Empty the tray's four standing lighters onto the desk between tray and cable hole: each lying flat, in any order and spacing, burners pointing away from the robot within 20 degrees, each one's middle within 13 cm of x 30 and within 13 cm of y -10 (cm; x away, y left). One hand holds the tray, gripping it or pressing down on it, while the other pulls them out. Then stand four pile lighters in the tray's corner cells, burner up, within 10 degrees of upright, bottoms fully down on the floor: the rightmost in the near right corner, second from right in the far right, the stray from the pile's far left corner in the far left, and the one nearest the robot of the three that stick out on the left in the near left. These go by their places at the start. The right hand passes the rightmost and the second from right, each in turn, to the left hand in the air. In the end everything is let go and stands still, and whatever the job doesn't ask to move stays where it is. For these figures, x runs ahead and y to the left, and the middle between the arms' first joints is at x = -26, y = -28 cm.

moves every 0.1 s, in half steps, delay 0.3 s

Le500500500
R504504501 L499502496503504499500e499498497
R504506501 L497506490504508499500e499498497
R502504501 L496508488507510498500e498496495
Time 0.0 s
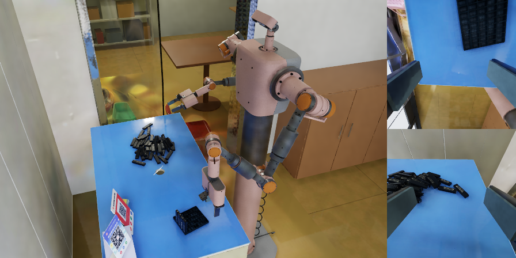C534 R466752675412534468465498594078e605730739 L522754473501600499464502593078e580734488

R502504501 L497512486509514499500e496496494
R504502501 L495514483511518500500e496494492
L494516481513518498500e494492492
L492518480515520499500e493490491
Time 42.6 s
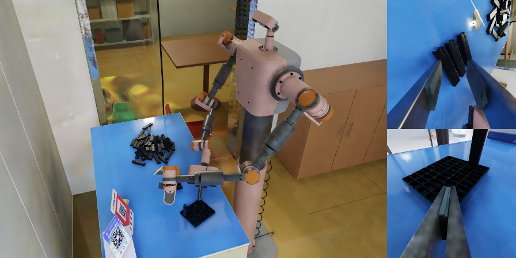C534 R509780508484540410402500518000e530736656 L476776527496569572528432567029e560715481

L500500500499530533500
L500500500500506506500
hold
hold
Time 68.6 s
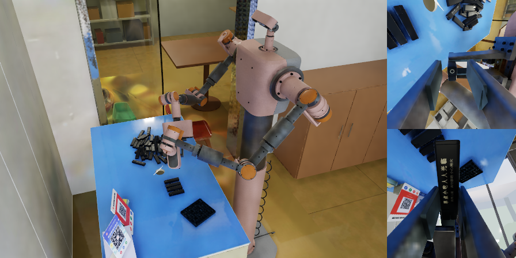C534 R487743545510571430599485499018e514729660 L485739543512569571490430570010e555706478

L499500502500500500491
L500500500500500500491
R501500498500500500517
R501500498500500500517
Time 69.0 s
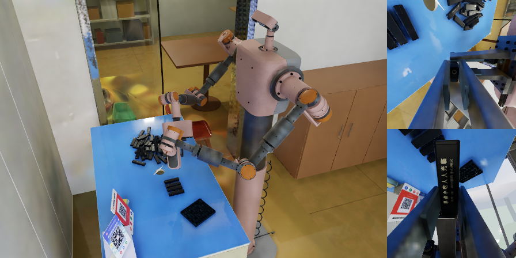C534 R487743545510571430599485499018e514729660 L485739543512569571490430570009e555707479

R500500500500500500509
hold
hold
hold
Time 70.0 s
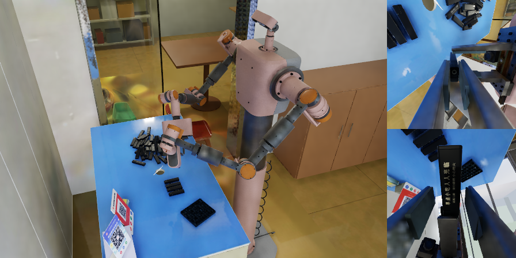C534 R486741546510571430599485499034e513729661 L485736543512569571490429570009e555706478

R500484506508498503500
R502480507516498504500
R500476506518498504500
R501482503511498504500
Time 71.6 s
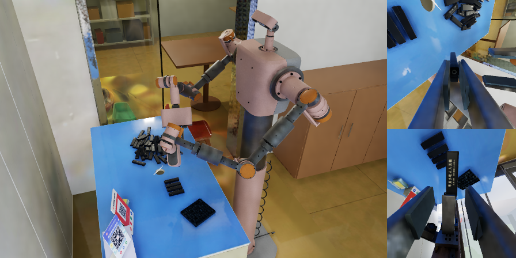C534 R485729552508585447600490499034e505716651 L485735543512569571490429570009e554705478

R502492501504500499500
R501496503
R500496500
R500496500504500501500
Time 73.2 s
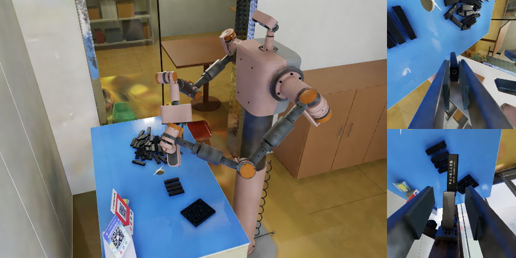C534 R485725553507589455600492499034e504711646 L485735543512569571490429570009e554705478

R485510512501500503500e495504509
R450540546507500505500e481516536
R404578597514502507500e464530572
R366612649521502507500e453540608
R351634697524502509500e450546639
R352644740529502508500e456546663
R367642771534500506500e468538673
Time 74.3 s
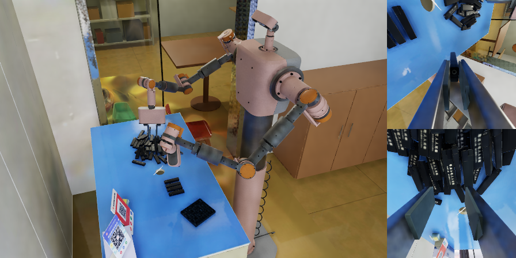C534 R443763615499598481600501500034e492722688 L485735543512569571490429570009e554705478

R467558699522498497500e508500613
R485532624513500498500e508498571
R496514552e504500529
R500504513
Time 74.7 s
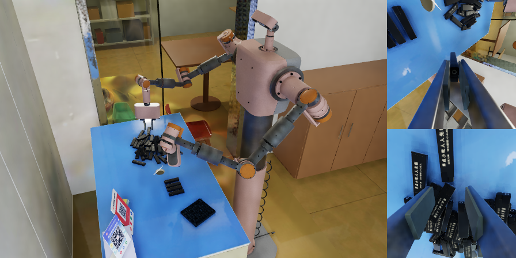C534 R433776656499600498600501504034e492723708 L485735543512569571490429570009e554705478

hold
hold
hold
L501504496499502502491e504502495
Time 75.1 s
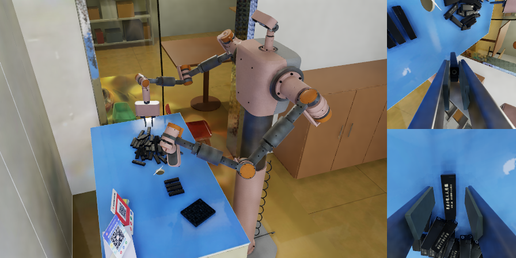C534 R433778663500600500600500503034e493723715 L485735543512569571490429570009e555705478

L510516484495508509491e510504489
L519530464489518519491e519506477
L527544448482528526491e527506467
L536554436479534529491e532504458
L544558431477540530491e538504454
L550560425475546529491e540502453
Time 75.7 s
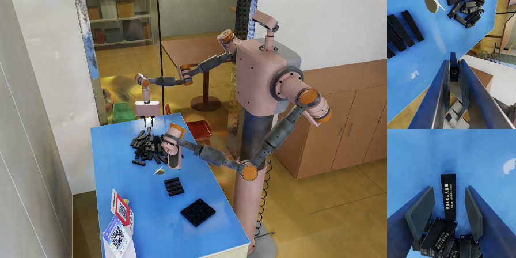C534 R433778663500600500600500504034e493723715 L488740537511575565509434575009e558706474

L552558425475550527491e542500454
L554552428479548524491e542500455
L553544436481546519491e540498459
L547538447485540514491e533496467
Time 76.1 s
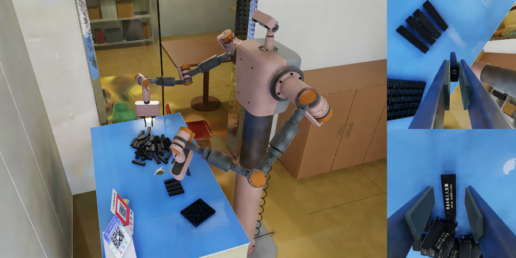C534 R433778663500600500600500504034e493723715 L497752522512587548547453574009e565706465

L538528460488530509491e526498475
L524516475492518506491e516498485
L510506491497506503491e506498494
hold
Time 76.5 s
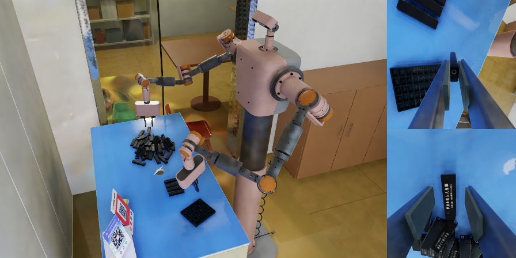C534 R433778663500600500600500504034e493723715 L507760511513593534572467561009e571706459

hold
hold
hold
L499504497
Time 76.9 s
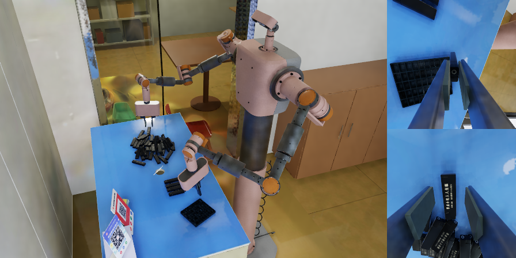C534 R433778663500600500600500504034e493723715 L508760510513594532574469559009e573706457

L499506496500496500491
L501506496
L501506496500496500491
L501506498
L501504498
L501502498
L501504498
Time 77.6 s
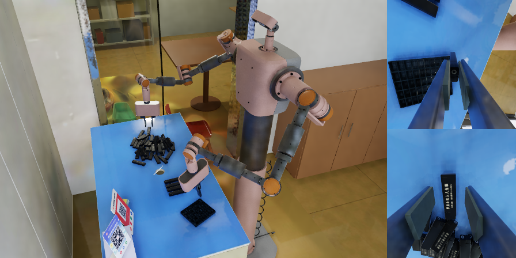C534 R433778663500600500600500504034e493723715 L508762509513594532573469561009e574706457

L501504498
L501504496
L499504496
L501504498
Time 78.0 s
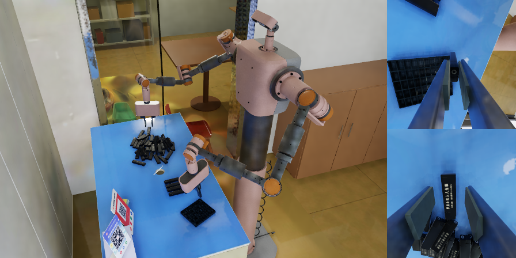C534 R433778663500600500600500504034e493723715 L508762509512594533572469562009e575707457

L501504498
L501506498
L501506496
L501504496
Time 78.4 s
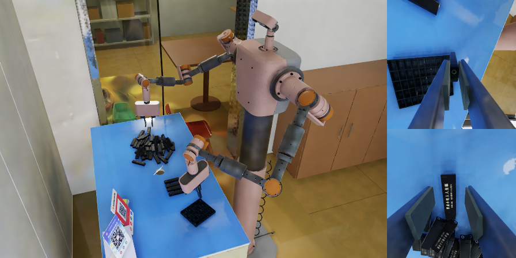C534 R433778663500600500600500504034e493723715 L508763508512594533573469561009e575707456

hold
hold
hold
hold
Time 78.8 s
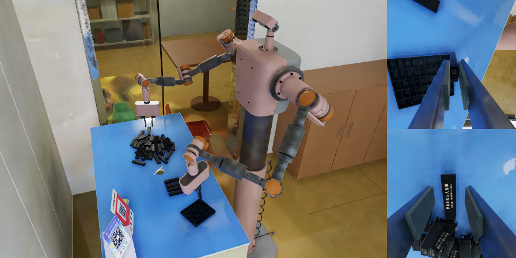C534 R433778663500600500600500504034e493723715 L509764508512594533573469561009e575707456

L500506500
L503510499498502499491
L504512499
L503510499
L502506494
L501502490503498499491
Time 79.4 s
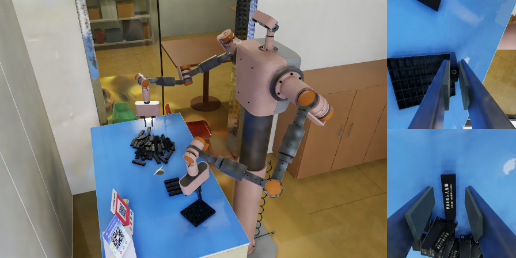C534 R433778663500600500600500504034e493723715 L509765507513594532573470561009e576707456

L502500488
L503502486
L503502497490500503491
L505500504483500507491
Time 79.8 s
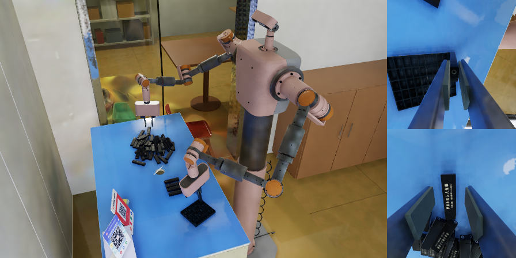C534 R433778663500600500600500504034e493723715 L509766506513594532572469562009e576708456

L507500509483504507491
L506500506488502504491
L504500508490502505491
L502498507490502505491
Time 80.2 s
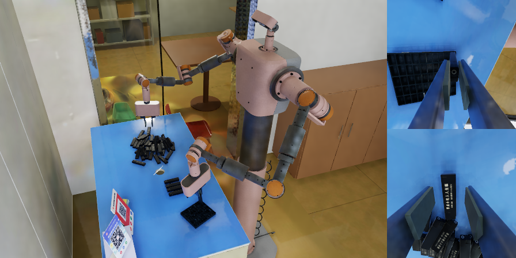C534 R433778663500600500600500504034e493723715 L510766505510597524573477564009e577707455

L502498507490502503491
L502498507490500503491e496518518
L502500507492500504491e499524521
L501500509495502502491
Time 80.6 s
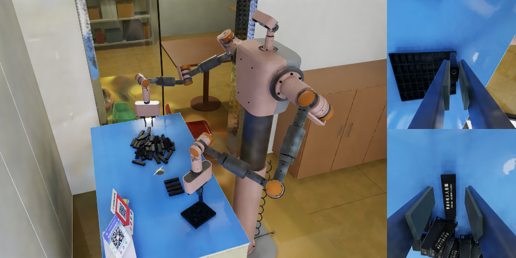C534 R433778663500600500600500504034e493723715 L511767506508598517574483565009e576708456

L500498506495500502491
L499498504495500502491
L501500504493502502491
L502500505492500504491e499520521
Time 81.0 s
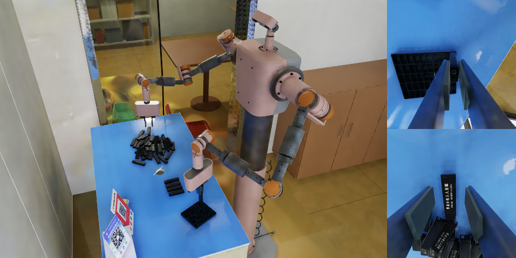C534 R433778663500600500600500504034e493723715 L511766507505599512574488566009e576711459

L502500507492500504491e500526523
L502502507492500504491
L502500507492500504491
L502500505490502503491
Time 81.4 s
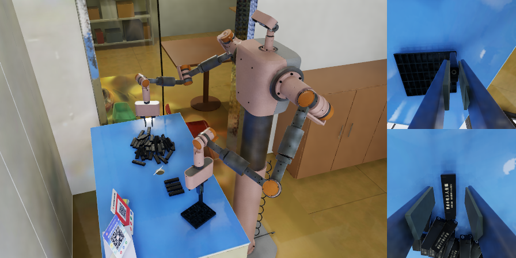C534 R433778663500600500600500504034e493723715 L511766508504600506574493566009e575712461

L502500505490502503491e498520523
L502502505493500502491e502524524
L502502505
hold
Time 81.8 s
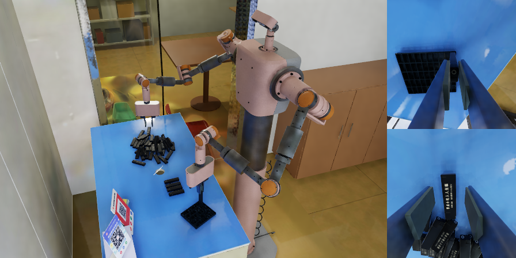C534 R433778663500600500600500504034e493723715 L511766508501600499575500566009e575715463

hold
hold
L500510500
L503518497
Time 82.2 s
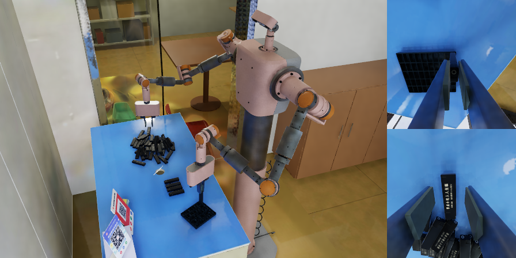C534 R433778663500600500600500504034e493723715 L511767509501600499575500566009e575717466

L503516497
L503506499501500498521e505512510
L500502500501500498521e502512511
L501504503501500498510
hold
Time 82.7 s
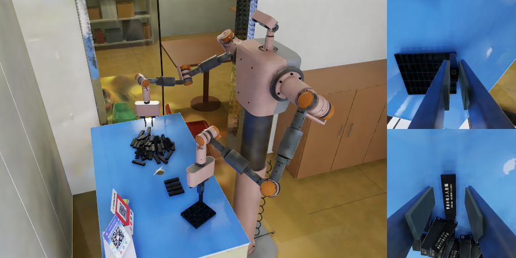C534 R433778663500600500600500504034e493723715 L511769509501600499575500566019e576718466

hold
hold
L499488502
L497476503501500503500
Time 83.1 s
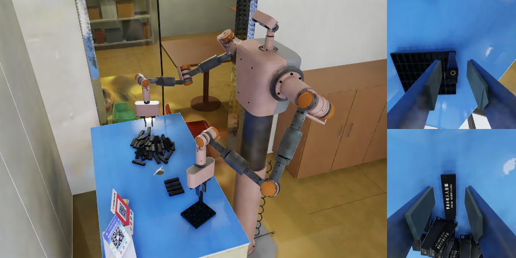C534 R433778663500600500600500504034e493723715 L512769509502600499575499566030e576719467

L497480503
L499484502503496499500
L500484500504494495500
L498480499509490493500
L500478500513484492500
